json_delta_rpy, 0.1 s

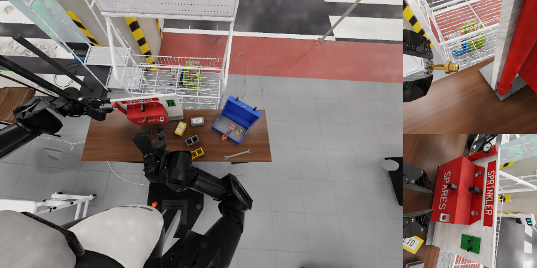R 413 -17 250, 77 30 -56, 34 -94 -3, 31. L 598 296 144, 47 -18 -87, -78 38 -50, 28. Camera 240 -253 854, 26 0 -97, 2 -100 0

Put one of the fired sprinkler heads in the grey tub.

{"right": {"position": {"x": -4.1, "y": -11.7, "z": 1.9}, "rotation": {"roll": -0.3, "pitch": 1.4, "yaw": 1.8}, "grip": 0.33}, "left": {"position": {"x": -0.8, "y": -1.9, "z": 16.9}, "rotation": {"roll": -0.2, "pitch": -0.2, "yaw": 0.1}, "grip": 0.00}}
